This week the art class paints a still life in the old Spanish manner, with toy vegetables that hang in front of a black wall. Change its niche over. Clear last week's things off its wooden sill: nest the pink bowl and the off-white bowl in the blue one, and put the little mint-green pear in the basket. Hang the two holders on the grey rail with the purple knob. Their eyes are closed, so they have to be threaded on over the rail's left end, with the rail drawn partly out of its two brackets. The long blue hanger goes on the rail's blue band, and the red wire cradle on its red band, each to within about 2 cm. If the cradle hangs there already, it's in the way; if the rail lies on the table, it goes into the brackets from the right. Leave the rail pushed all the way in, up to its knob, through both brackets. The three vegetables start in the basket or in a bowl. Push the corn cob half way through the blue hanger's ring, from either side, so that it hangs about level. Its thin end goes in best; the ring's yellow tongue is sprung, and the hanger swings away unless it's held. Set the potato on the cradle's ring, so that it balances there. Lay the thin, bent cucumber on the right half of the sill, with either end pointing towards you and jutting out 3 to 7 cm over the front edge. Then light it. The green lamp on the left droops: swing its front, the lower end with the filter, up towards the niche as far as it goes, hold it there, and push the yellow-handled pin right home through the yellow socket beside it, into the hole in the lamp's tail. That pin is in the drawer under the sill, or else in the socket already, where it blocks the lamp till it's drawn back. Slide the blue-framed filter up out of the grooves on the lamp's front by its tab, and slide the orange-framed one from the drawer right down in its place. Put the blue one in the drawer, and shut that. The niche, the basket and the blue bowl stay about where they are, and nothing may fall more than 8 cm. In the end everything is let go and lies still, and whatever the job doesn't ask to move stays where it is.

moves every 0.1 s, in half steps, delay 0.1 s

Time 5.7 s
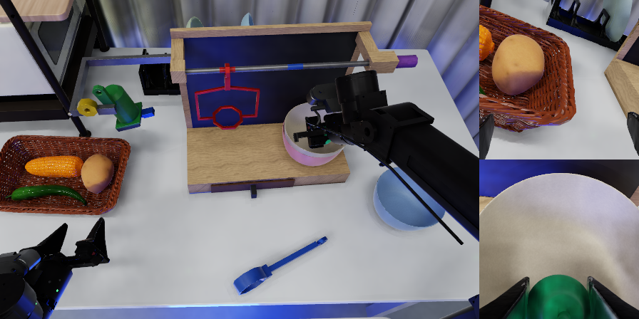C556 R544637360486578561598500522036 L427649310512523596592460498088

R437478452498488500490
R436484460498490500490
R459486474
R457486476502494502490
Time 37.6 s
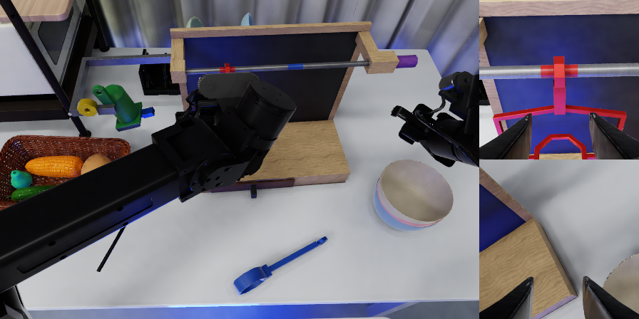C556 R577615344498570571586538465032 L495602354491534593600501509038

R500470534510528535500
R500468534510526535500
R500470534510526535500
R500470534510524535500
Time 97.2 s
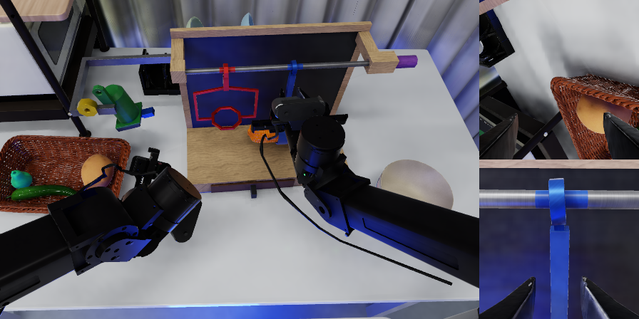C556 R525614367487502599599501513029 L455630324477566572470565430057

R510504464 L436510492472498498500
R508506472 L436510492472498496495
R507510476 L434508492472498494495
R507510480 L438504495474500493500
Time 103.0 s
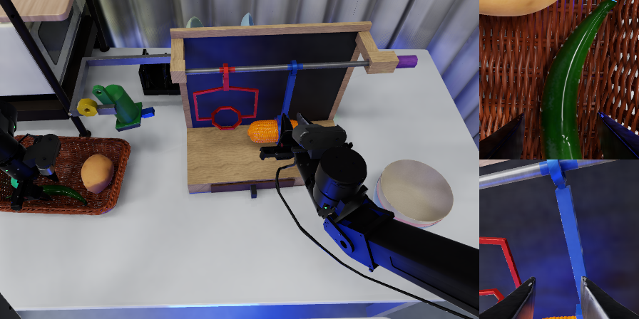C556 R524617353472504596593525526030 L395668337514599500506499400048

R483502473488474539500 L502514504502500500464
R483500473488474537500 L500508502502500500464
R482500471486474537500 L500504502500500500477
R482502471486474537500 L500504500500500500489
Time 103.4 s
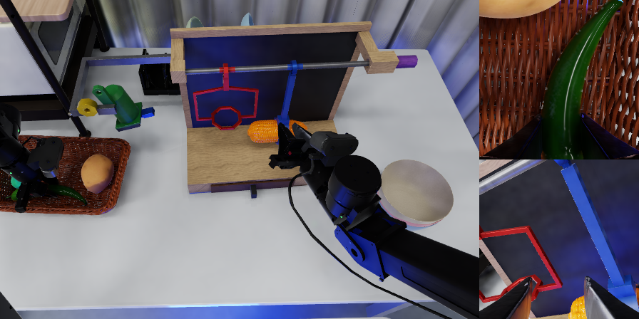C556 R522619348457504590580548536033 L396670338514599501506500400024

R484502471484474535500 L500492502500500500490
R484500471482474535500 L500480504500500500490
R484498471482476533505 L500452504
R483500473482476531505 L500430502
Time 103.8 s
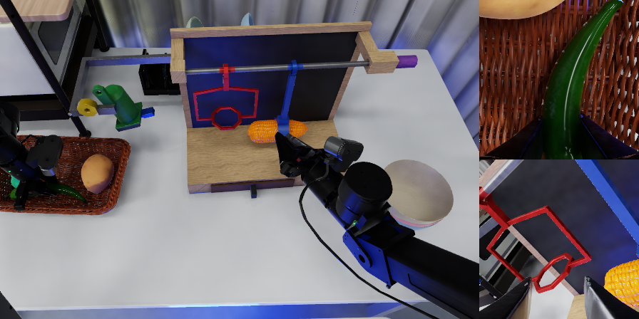C556 R519620343444503583563567540034 L396667338514599501506500400023

R489500479487482521500 L500444500
R489498479487482521500 L508446492500492500490
R487498475483478525500 L515440489502488498490
R489498481487482519500 L510448493504490498490
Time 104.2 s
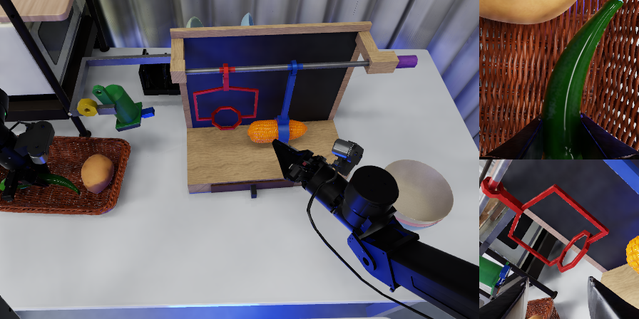C556 R517621339435503576548579538038 L396656338514599502508501400023

R489498479485482521500 L519464489508480496490
R487498475481480523500 L529476482508470496490
R486502469476474527500 L539472482514462495490
R486502467474472527500 L541472484516458493490
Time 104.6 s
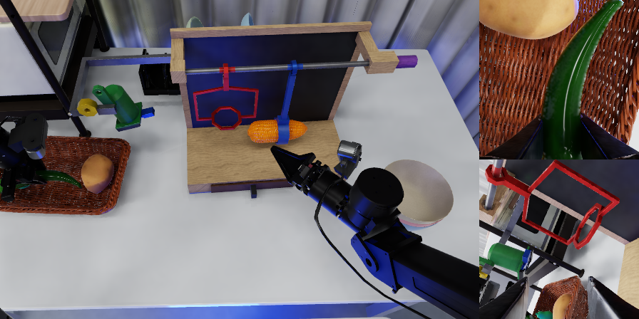C556 R515622336427502568533589532038 L401648335515599509521506402023

R486502469475472525505 L541476484517458489490
R486502469473474523505 L539476484517458489490
R486502469471474522500 L541474486517458487490
R486504467471474522500 L541474486517458483490
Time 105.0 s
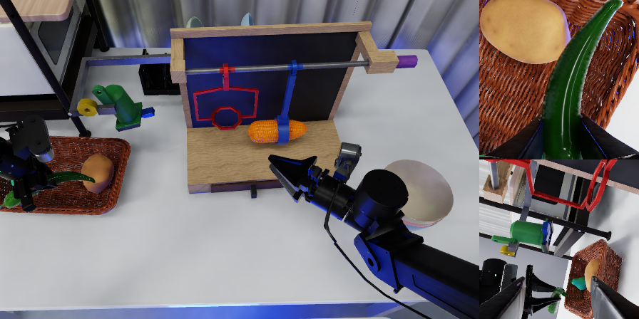C556 R513623330417502556515597520042 L409643330517596522545512412023

R486504467471472520500 L543476490515460481490
R486502467469472518500 L544478494515462479490
R486502467469472516500 L550482499515462477490
R488502469469474514500 L552484501513462475490
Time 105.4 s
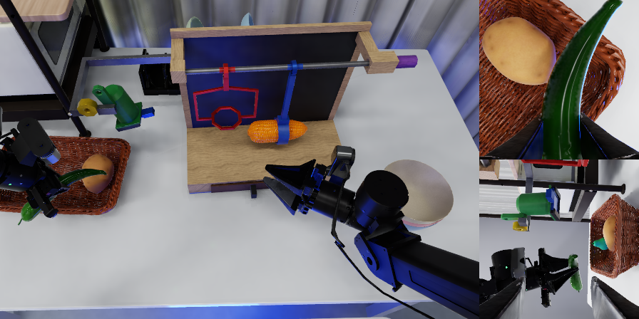C556 R511625325409501542502600501042 L418639326521592534566512426023

R488502469467474514505 L552484505514464473490
R488502469467474512505 L552482507514464471490
R488502467467472512505 L552482507512466469490
R488502469467474510500 L552480507512468467490
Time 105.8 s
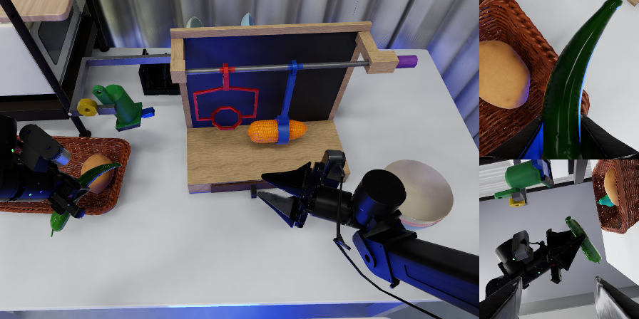C556 R509626319404501527495598479047 L428637324528585544581503441023

R491500473473478509500 L552480507510468466490
R493498480480482507500 L552480509510470464490
R495496486490488503500 L552480509508470464490
R498494494496494502500 L552478507508472462490
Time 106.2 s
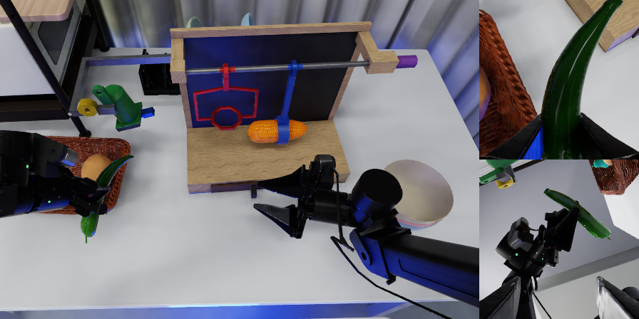C556 R508627315401500516494593463048 L439636322537577552589486456023

R498496498 L550476507506474462490
R500496498 L550476509504476460490
R500496498 L552476509504478460490
R498498496 L552474507504478458490
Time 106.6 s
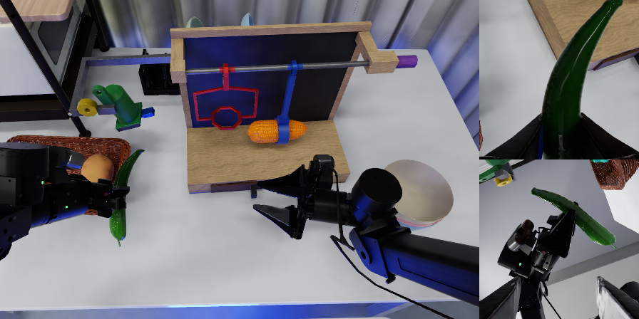C556 R507627315401500515494592462048 L449634321547568557588465469023

R498498498 L550472507502480458490
R498496498 L550472509500482458490
R500496496 L550472509498484458490
R500498498 L550472507498486458490
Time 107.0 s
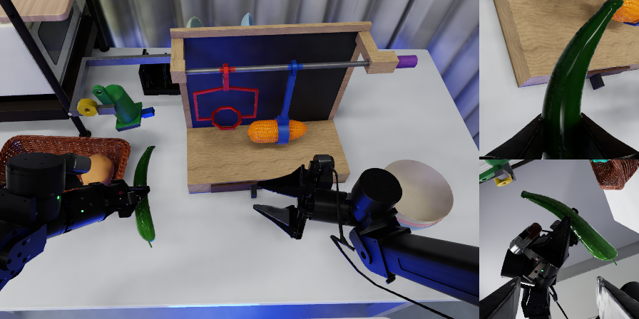C556 R507627315401500515494592462048 L459632320557557559579442480023

R500498498 L550470507496486456490
R500496498 L550468507496486456490
R498496498 L550468509494488456490
R498498498 L548470509494490456490
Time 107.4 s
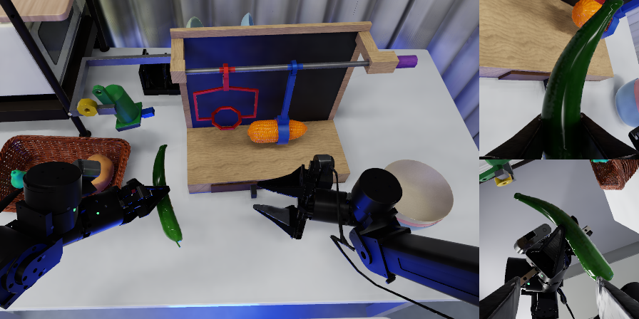C556 R507627315401500515494592462048 L469630319567546559563423489023

R498498496 L547478515492492458490
R500498496 L549482519490494457490
R500498496 L547484523488498457490
R498496498 L547484525488500457490
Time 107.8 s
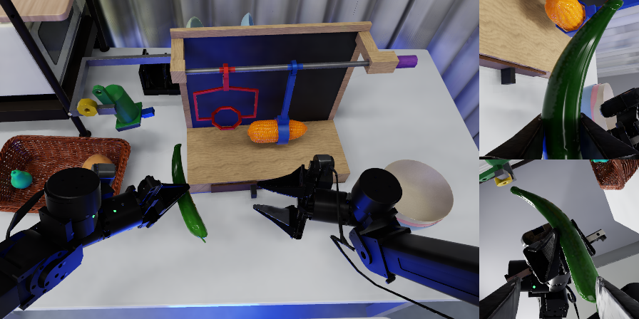C556 R507627315401500515494592461048 L478630319575535556542409500023

R500496498 L547486525488500457490
R500496498 L543484522488502461490
R500498498 L527482518494500472490
R498498496 L523480515497500476490
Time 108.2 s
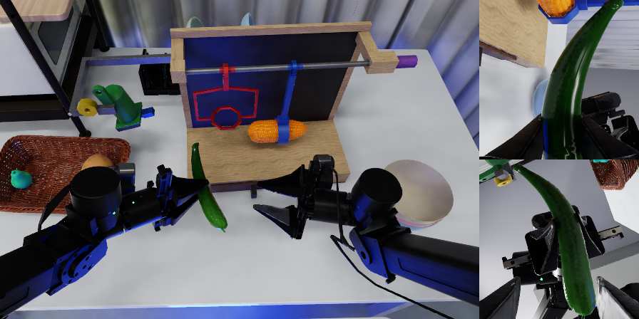C556 R507627315401500515494592462048 L487631322583525551521403512023

R498496496 L521482515499500478490
R498498498 L519486513497500480490
R500498496 L515484511499500482490
R500496496 L511484511501500486490
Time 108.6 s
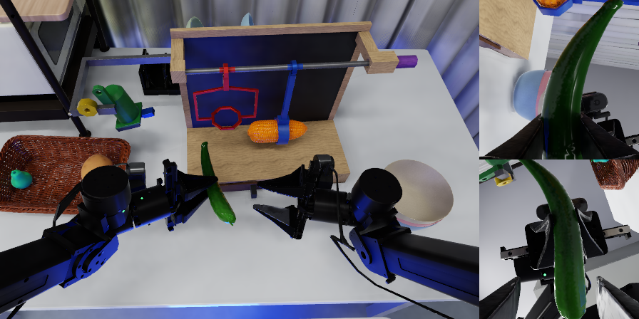C556 R507627315401500515494592462048 L491631324586518548511402518023

R500496498 L511486511503500486490
R498498498 L513486511501498486490
L513484511501498486490
L507482510503498488490
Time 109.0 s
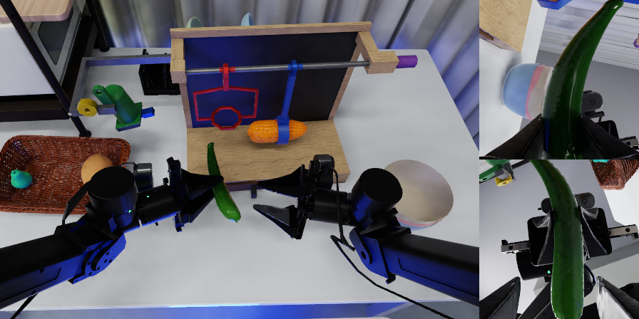C556 R507626315401500515494592462048 L494632324588515546504403523023

R500496498 L503482510506498492490
R500496496 L500480508508498494490
R498498498 L500480508508496496490
L500480508508496496490
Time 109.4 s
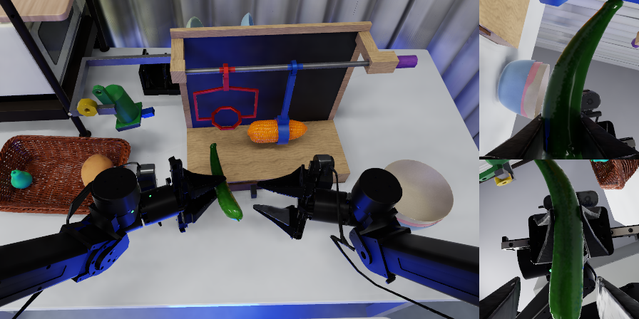C556 R507626315401500514494592462048 L495632324588513545502403524023

L497482510508496496490
L497484510508496496490
L497484510508496496490
L497482510508496496490
L497482510508496496490
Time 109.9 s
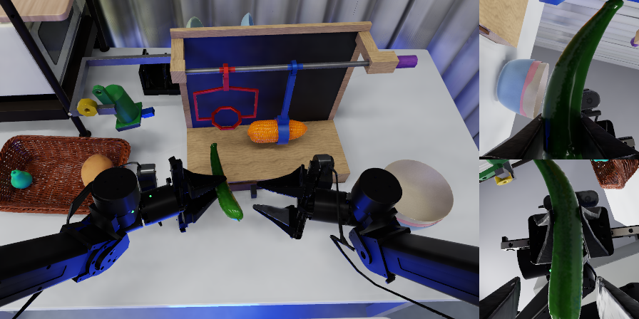C556 R507626315401500514494592462048 L495632324589513545502403524023

L497482510508496496490
L497482510508496496490
L497482510508496496490
L497482510508496496490
L498486508506496498490
L498492506
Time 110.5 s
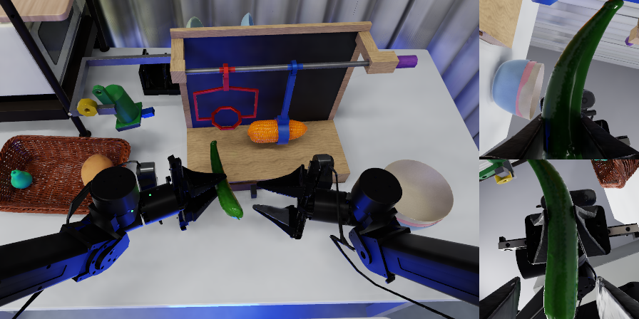C556 R507626315401500514494592462048 L495630325589511545500403522023

L498498504
hold
hold
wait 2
R486500501500502502500
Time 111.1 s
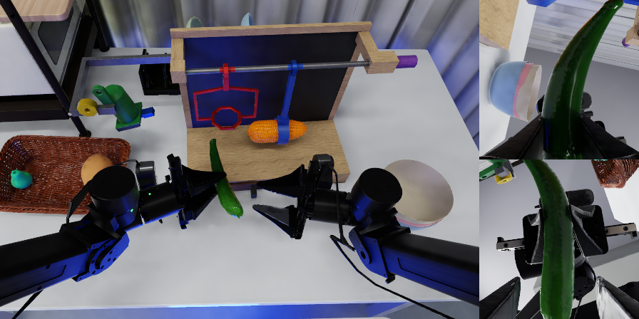C556 R507626315401500514494592462048 L495630325588510546500402522023

R472500502498502506500
R462500506498504508500
R461496510498504508500
R467496510500504506500
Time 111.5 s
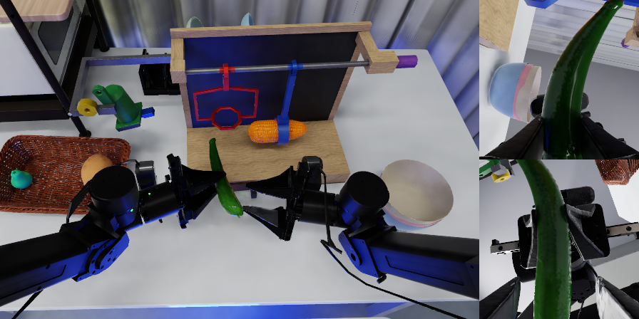C556 R502627315401497513492592460048 L495630325588510546500402521023

R479498509
R484498507
R484498505
R484500505498504502500
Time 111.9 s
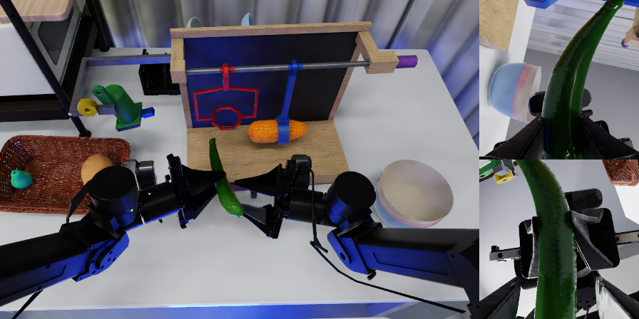C556 R497626315401495514490591461048 L495630325588510546500402521023

R486502505
R492502506
R492498506
R488500505
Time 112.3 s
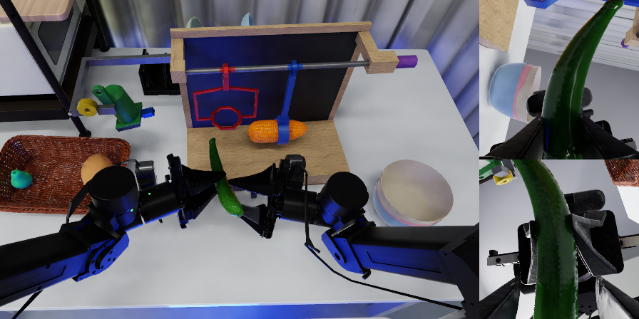C556 R495626316401494515489591460048 L495630325588510546500402521023

R490500505
R496504506498502498465
R500504504498502498465
R500504502500502498477
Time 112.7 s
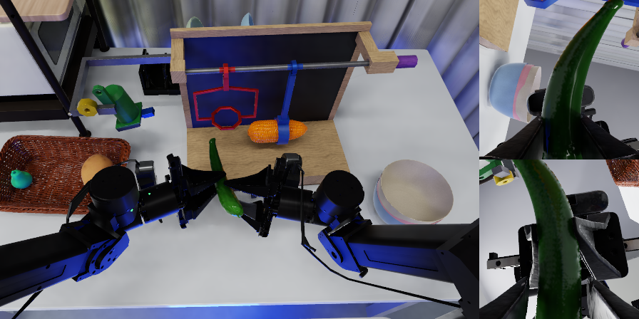C556 R493626316401494515489591460031 L495630325588510546500402521023

R500504502500502500489
R500504502500502500490
R502502502500502500490
hold
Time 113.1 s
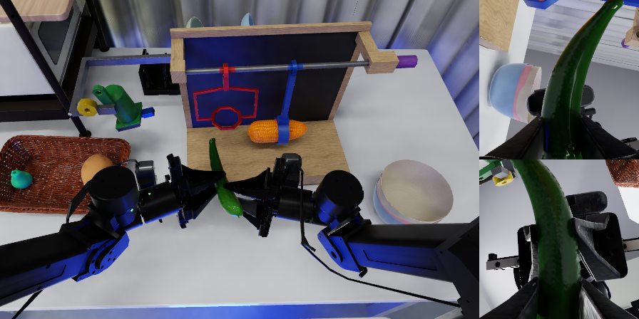C556 R493626316401494515489591460024 L494630325588510546500402521023

hold
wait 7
L500500500500500500524
L500498500500500500524
L500500500500500500517
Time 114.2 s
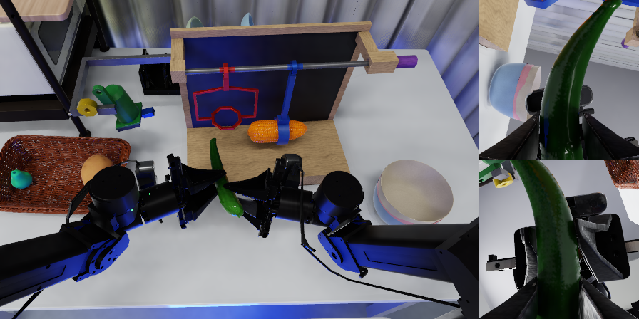C556 R493626317401495516488591460024 L495630325588510546500402521036

hold
hold
hold
hold
hold
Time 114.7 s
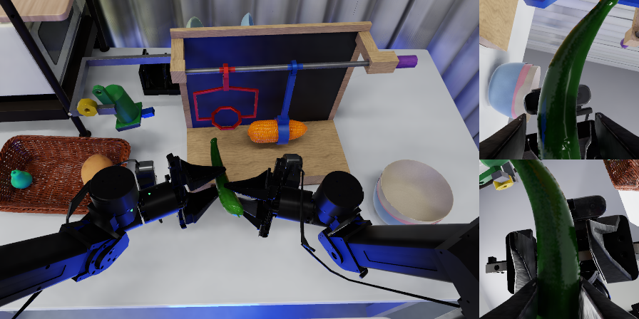C556 R493626317401495516488591460024 L495630325588510546500402522046

hold
L488500495
L479498489
R514500497 L465498480
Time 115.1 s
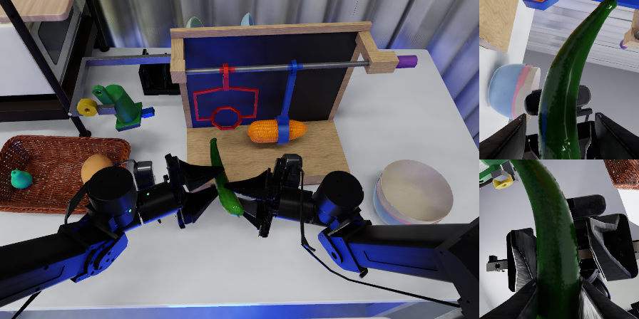C556 R493626317401495516489591460024 L493629325588510547499402521046

R530502494 L457498474
R550506495503500490490 L461500476
R558508495503500482490 L471500478
R558518503504500470490 L477506489504500506500
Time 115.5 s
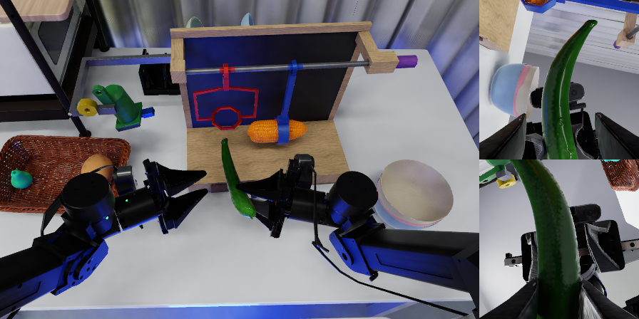C556 R500626316401497517491592462024 L486628322587509548499402520046

R552530507502500462490 L476508499507496512500
R550534509504500456490 L466514508515492523500
R550538507505500454490 L457518514518488529500
R552538507505500454490 L451520517520486533506
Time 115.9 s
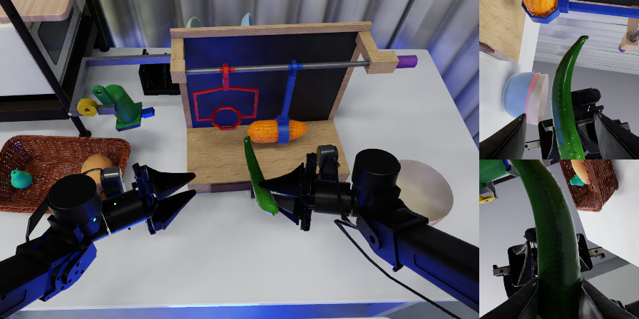C556 R510628319403518518511593466024 L480629322585514552507401514046

R554536507507500454490 L449520519522486535506
R554534509509500454490 L447520519522488535506
R554532507508500456490 L447516519520488537500
R556532509506500456490 L449514519520490539505
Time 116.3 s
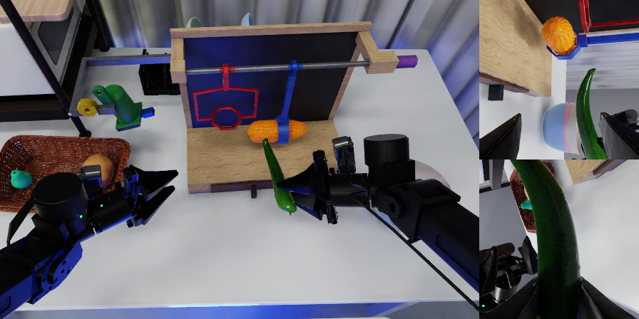C556 R520633321412542521535589471024 L470633326575523561527404503053

R556532509507502454490 L449514519518492539500
R556530509507502454490 L447516519516492541500
R556528509507502454490 L447514519516494541500
R557528511506502456490 L447512519516496541505
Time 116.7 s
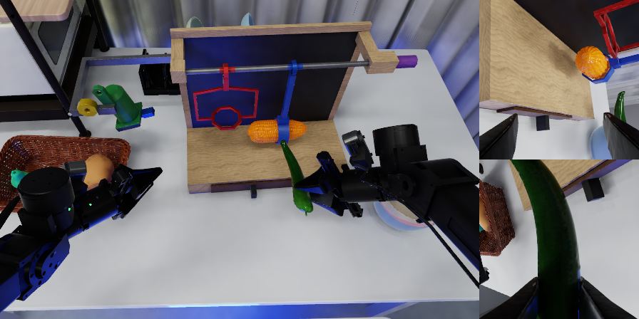C556 R529637324426563524558578475024 L460636329564533569549413496057

R557528511506502456490 L447514517514496543505
R557526513507502454490 L447514517512498543506
R557526513507502454490 L445514519510498543500
R557524513504502456490 L445514519508500544500
